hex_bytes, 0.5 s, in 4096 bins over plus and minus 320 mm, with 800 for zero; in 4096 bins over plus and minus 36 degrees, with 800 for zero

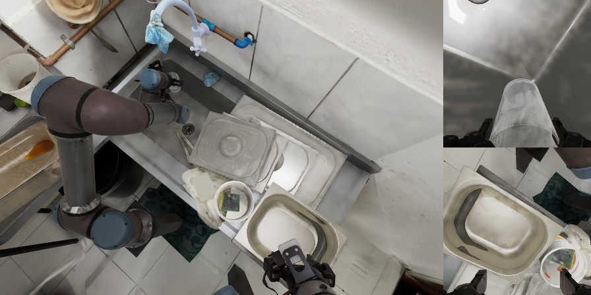R 179 655 -101, 2 96 28, -100 0 8, 88. L -257 1037 674, 9 85 52, -98 -2 21, 74. Camera 998, 0 96 29, 100 0 0

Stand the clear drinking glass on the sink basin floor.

8008008008008008000008F37F390F7E78017E39E9
